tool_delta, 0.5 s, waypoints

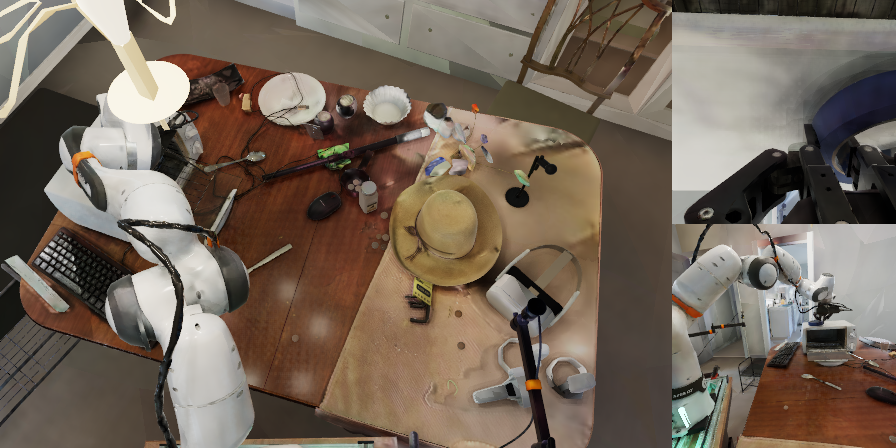R -582 1026 705, -47 87 16, -34 -1 -94, 20. Camera 1251, -1 89 45, 100 1 0

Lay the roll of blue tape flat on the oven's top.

R494494508502500502528
